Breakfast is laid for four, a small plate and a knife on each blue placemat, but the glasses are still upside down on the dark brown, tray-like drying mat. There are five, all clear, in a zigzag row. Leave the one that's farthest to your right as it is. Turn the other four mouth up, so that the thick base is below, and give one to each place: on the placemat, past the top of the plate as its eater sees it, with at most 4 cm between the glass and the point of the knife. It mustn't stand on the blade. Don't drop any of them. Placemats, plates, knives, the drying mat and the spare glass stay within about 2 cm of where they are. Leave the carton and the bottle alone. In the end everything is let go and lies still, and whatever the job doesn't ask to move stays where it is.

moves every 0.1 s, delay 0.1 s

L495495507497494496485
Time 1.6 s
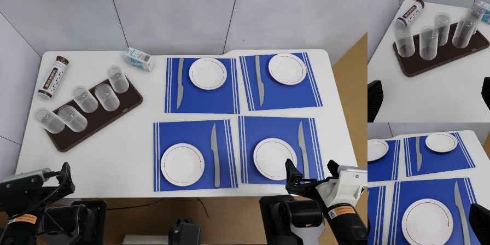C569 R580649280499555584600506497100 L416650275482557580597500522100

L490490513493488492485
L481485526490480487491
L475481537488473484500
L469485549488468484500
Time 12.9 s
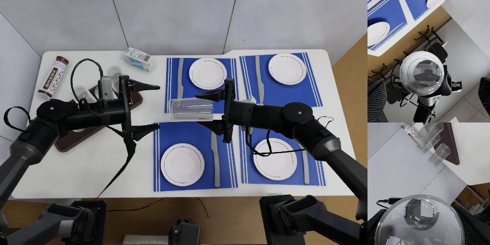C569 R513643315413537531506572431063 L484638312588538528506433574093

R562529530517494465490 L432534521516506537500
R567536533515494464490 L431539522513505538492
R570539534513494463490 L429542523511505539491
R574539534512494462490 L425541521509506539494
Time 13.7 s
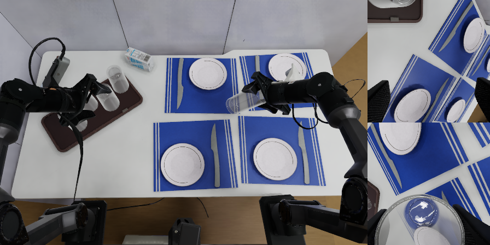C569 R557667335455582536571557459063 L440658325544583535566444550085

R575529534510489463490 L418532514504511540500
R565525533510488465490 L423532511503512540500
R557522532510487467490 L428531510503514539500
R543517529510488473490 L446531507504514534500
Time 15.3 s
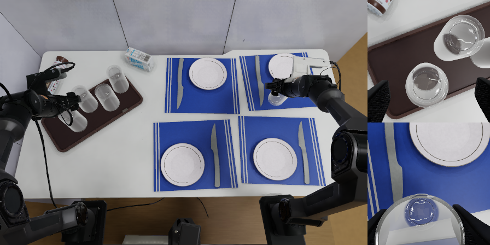C569 R589688353503589546600501491063 L405676330491591540597498526085

R501495504503500499490 L496503500
R502495505503500499490 L496503500
R502495505503499499490 L496503500
R502495505503499499490 L497503500
R501494505504500499490 L498503500
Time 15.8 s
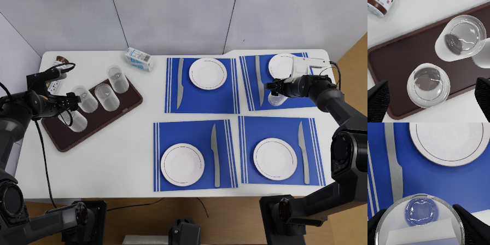C569 R589688353503589546600501491063 L404676330490591540597500525085

R501494505504500499490 L499502500
R501494505504500499490
R502494505504500499490
R502494505503500499490
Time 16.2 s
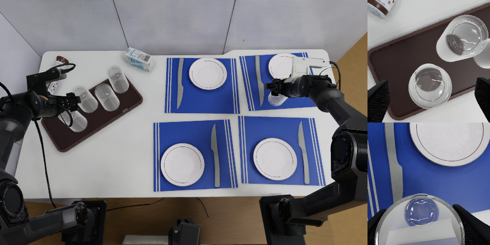C569 R589688353503589545600501491063 L404676330489591540597500525085

R502494505503500499490
R503498508503500499490 L500508500
R505501512 L499515500
R506505515502501499490 L499525500
R507505517502501499490 L499532500
R506504515 L498531500
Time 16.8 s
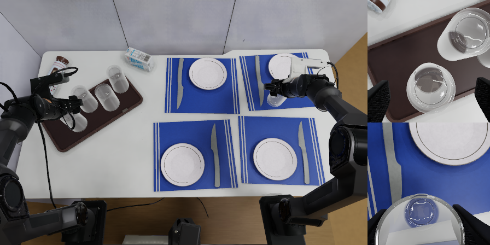C569 R589691354503590543600501491063 L404682330490591540597500525085

R506503513502501499490 L498528501
R505501511 L498520502
R505499510 L498515502
R505496508503501499532 L498507501501500501460
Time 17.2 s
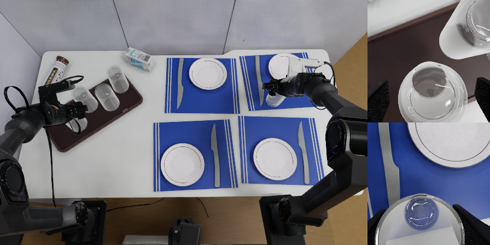C569 R590695356503591541600501491063 L404691330490591540597500525085

R505495508503500499532 L499503500501500501460
R504495507503500499526 L499501500500500500460
R504498504503500499507 L499500500500500500460
R504499503 L499500500500500500460
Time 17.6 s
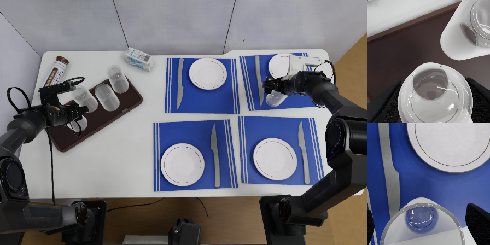C569 R590694357503590543600501491093 L404692330489591540597501525059

R504499502 L499500500500500500460
R503500501
R504481502500502501500 L495488488497495496490
R505463503499504502500 L491476476494490491490
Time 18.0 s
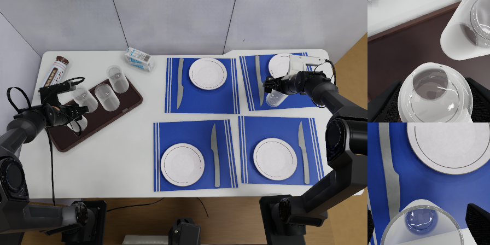C569 R590693358503590543600501491093 L404692330489591540597501525059

R493443496497509512500 L512459472495486480490
R479430487495514522500 L535445478499485471490
R459436475493516531500 L560441493504487466490
R445446467492515536500 L575443501505489464490
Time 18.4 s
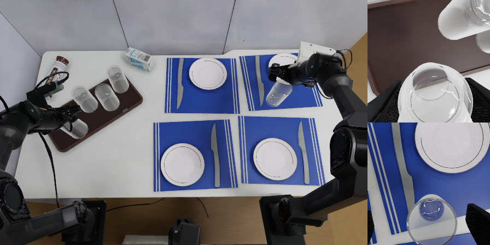C569 R586676357494591540597514481093 L409682321503594533590483539059

R435455461491514538500 L583448504504491463490
R429459459491513538500 L588449504503493463490
R426462455490512538500 L589450501501494463490
R425465451488510538500 L589449497499495462490
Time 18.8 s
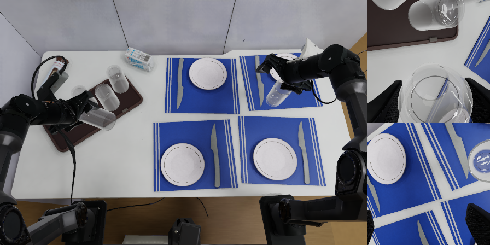C569 R566660346464586536580549464093 L434668322534587537573451548059

R428467448486509538500 L588449491496496462490
R430468447485509538500 L588448487494497462490
R435470446484509537500 L586447481490498461490
R440471446482508537500 L584447476487499461490
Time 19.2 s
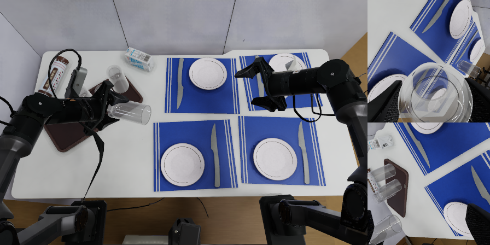C569 R543649330435569531550570449093 L462656319562571535547432556059

R448474449480508536500 L577450473483498462490
R453476451479508535500 L572453471480498463490
R463483462481509530500 L556462478482496468490
R472489474483509526500 L542470485485495472490
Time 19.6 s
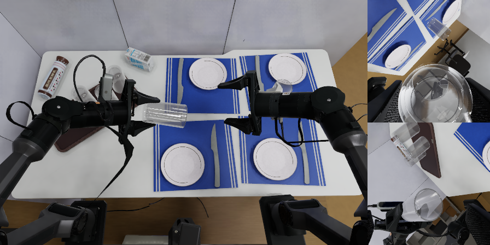C569 R525640314415545526517571431093 L486644311584549524519432571059

R486495488490507516500 L524479493491495482490
R495499497495505508500 L512485498496497489490
R499500500498503502500 L505487500500499494490
L503488500501500496490
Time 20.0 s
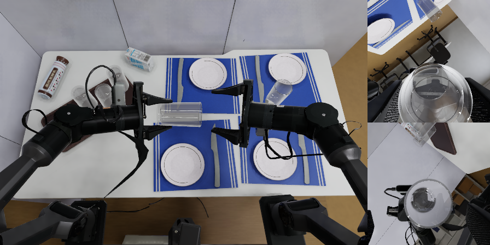C569 R520638310410533528500564423093 L494640309589538525504438578059

R501502499 L503489499501501496490
R501502499 L503489499501501496490
R501502499 L503489499502501496490
R501502499 L503488499502501496490
R501502499 L503489499501501496490
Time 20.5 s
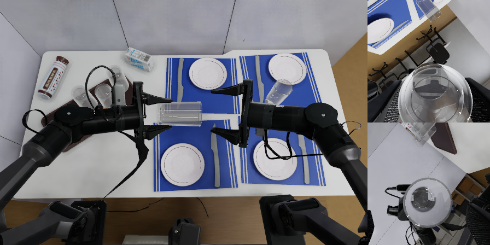C569 R520638310410533528500564423093 L494640309589537526503438578059

R501502499 L503488499501501496490
R501502499 L503488499501501496490
R501502499 L503488499501501496490
R501502499 L503488499501501496490
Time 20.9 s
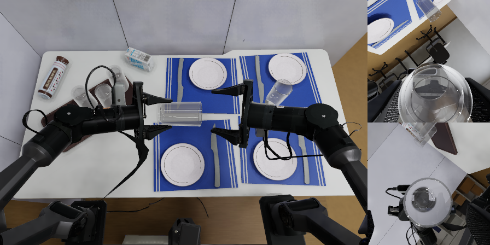C569 R520638310410533528499564423093 L494640309589537526503438578059

L503488499501501496490
L503489498501501497490
L502491498502501498490
L502493498
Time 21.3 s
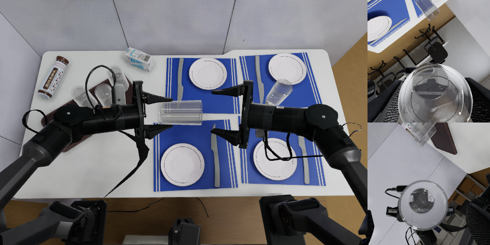C569 R520638309410533528499564423093 L494639309590536526502438579059

L502494498
L501494498
L501494498
L501494498
R493503501500500501500 L501494498
R487507501500499502500 L501494498
R476510503500500504500 L501494498
R468512505500500505500 L501494498
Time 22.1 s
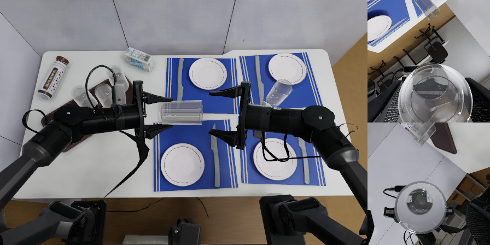C569 R517639309409532528499564423093 L494639309590536526502438578059

R467509505500501504500 L501495498
R469505505 L501497499
R476502504
R481501504
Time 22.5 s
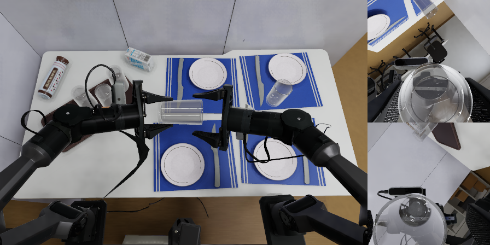C569 R507642309408529528497564423093 L494638309590535526502437578059

R489498505500501500460
R494497505500500500460
R496498503500500500460
R496503498499498500460
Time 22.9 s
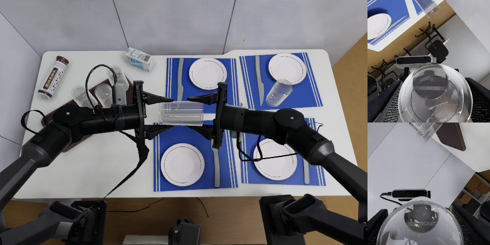C569 R505641311409528530495565424062 L495638308590535525503437578059

R496503498499498500460
R496503498499498500460
R496503498 L500499501500500499535
R496503498 L500499501500500499535
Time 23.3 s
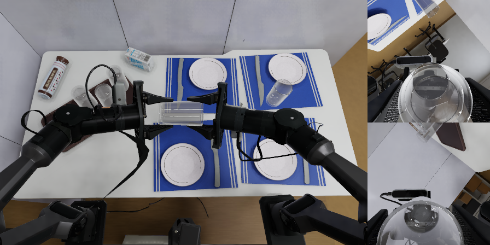C569 R505641311409528530495565424062 L495638308590535525503437578062

R496503498 L500500501500500499529
R497499499 L498506499499500501510
R497496499 L498509499
R497496499 L498510499499500503500
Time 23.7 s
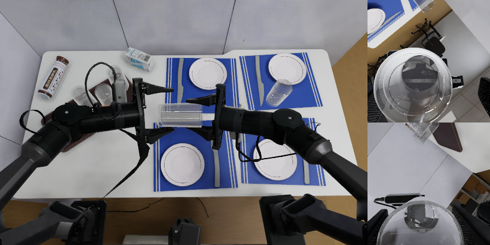C569 R504643310409530529496564423062 L495635309591532526500436577093

R498496499 L497510499499500503500
R514501501500499500490 L483515507499501508500
R531505502500499499490 L469521515499502514500
R554514503501499488490 L452536528496503525500
R568519501503497478490 L441551538493502535500
R573520501503497470490 L432561540490500541500
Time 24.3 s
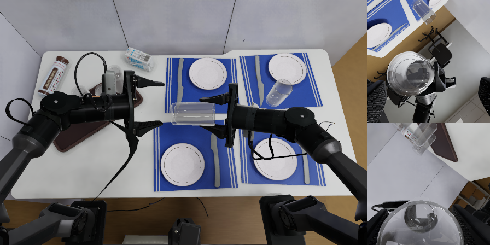C569 R516647313412537531501564423062 L486637315587543524510436576093

R573520503503498466490 L426564539488497542500
R573520506503499464490 L421561538488494542492
R575522508503500463490 L418557536488492541492
R577524510503500462490 L414551535488489540494
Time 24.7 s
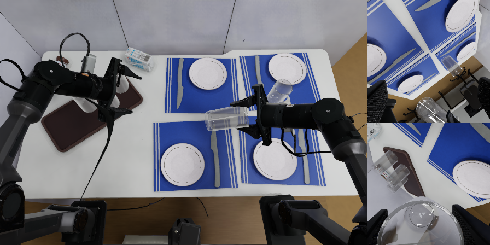C569 R541656314432567530527561426062 L465652329561576521532452581088

R578525511504501462490 L411547534489488540500
R577526512504501462490 L409541532490486540500
R577527515504502461490 L407537531492485540500
R574526519506502462490 L409534528493484541500
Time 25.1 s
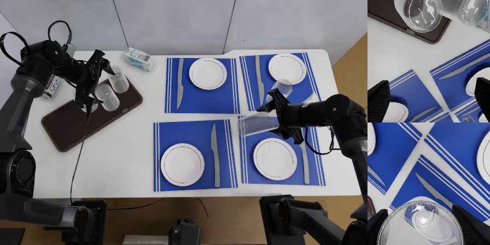C569 R565666315464588530552546428062 L440664341523595519538473589085

R570526519506502462490 L412531526495484541500
R562526517506502465490 L429530517495487537500
R555525517506502467490 L446530509495490532500
R544522518506501473490 L469522503496495521500
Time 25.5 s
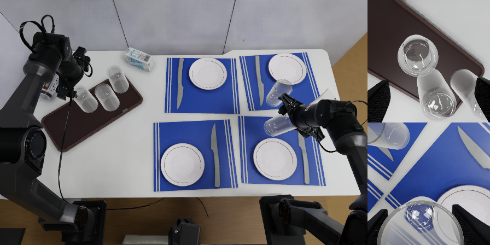C569 R584675319498594533565526429062 L418671349486598515531490595085

R536519518506500478490 L483515500497498512500
R526516517505499484490 L489510499498500507500
R520514516505499488490 L491508498498501505500
R513510514504499492490 L492509498498501505500
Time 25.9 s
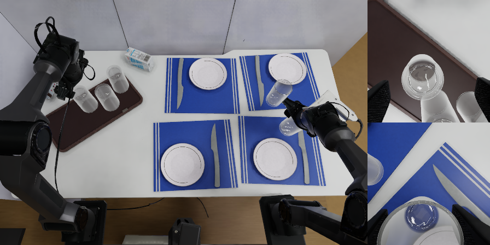C569 R598684322526590536569509428062 L412675350472595512527496596085

R509507512504499495490 L493509498498501504500
R504503509503499497490 L493509498498501504500
R502500507 L492509497498501504500
R501499506 L492509497498501504500
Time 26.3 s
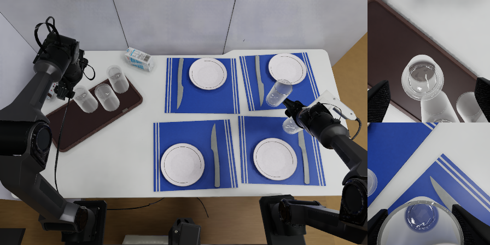C569 R601687324531587537570506429062 L412675350471595513527496596085

R500498505 L493509497498501504500
R500498505 L492509497498501504500
R500498505 L492509498498501504500
R500498505 L492509498498501504500
R500498505 L492509498498501504500
R500498505 L492509498498501504500
R500498505 L492509498498501504500
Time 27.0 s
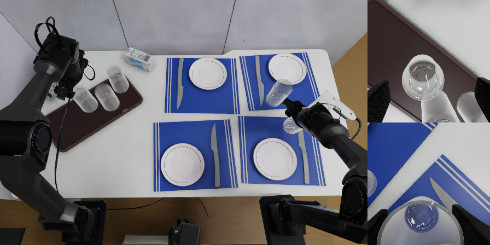C569 R601687324531587537570506429062 L412675350471595512527496596085

R500498504 L494508498498500504500
R500498503 L496506499
R500498502 L498503500
R500499502
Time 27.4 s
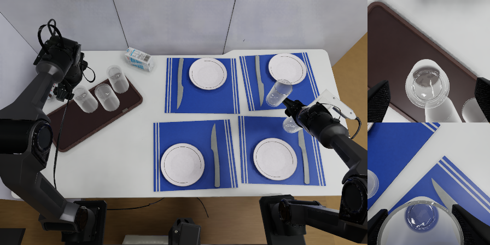C569 R601687325531587538570506429062 L410676350468594511527498596085

R500499502
R500499502
hold
hold
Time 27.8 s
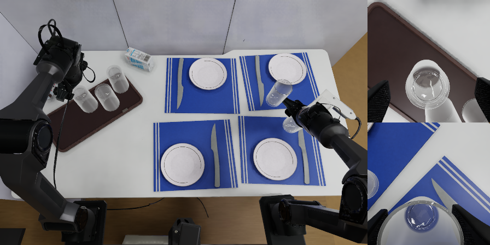C569 R601687325531587538570506429062 L410677350468594511527499596085

hold
R500498501
R500498501
hold
R503502505499501500490 L500507499
R505506508498502500490 L500513498
R506511509497502500490 L501524497499499500500
R506513508496502500490 L501531498
R506513506496502500490 L502531499
